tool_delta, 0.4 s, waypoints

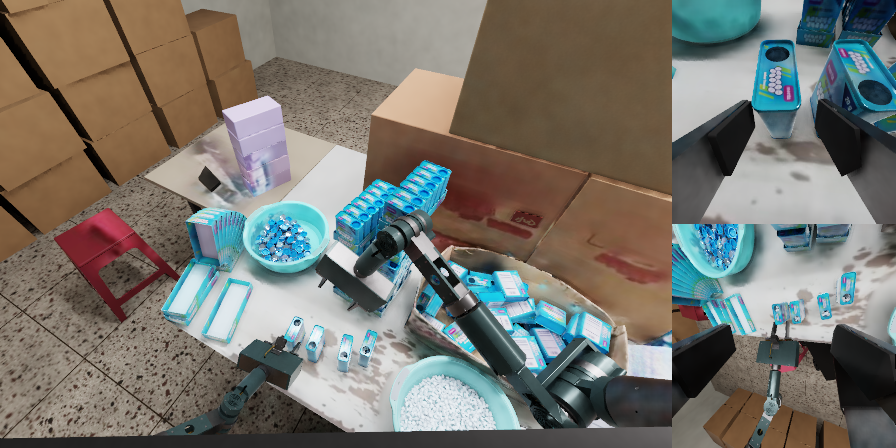R 1 669 378, -30 93 19, 79 36 -50, 79. L -146 956 371, 29 65 71, 93 0 -38, 49. Base. Camera 1047, 0 75 67, 100 0 0

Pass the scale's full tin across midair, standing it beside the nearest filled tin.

R500500500500500500501 L504497479501500500499 B500500500
